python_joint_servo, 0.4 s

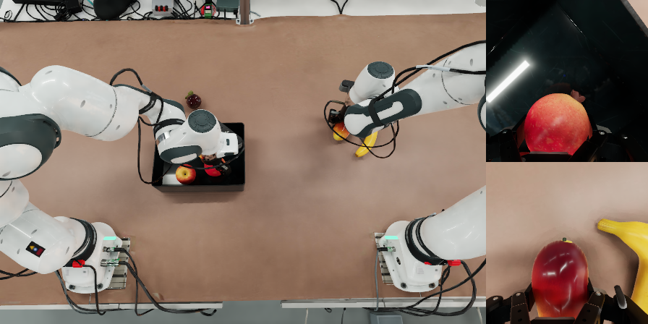R joints 12 17 7 -144 -6 161 39, 428 -364 22, 0 -1 -100, -24 -97 1, 64. L joints -30 20 -24 -139 21 156 -32, 267 124 33, 0 0 -100, -65 -76 0, 79. Camera -81 14 1040, 34 1 -94, -1 -100 -1
right.servo_j([0.212, 0.290, 0.122, -2.517, -0.106, 2.815, 0.682])
right.gripper.move(0.064)
left.servo_j([-0.532, 0.350, -0.412, -2.430, 0.368, 2.728, -0.551])
left.gripper.move(0.079)

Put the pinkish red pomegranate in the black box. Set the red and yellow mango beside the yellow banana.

right.servo_j([0.212, 0.290, 0.122, -2.518, -0.106, 2.817, 0.680])
right.gripper.move(0.090)
left.servo_j([-0.532, 0.350, -0.412, -2.430, 0.369, 2.729, -0.552])
left.gripper.move(0.090)
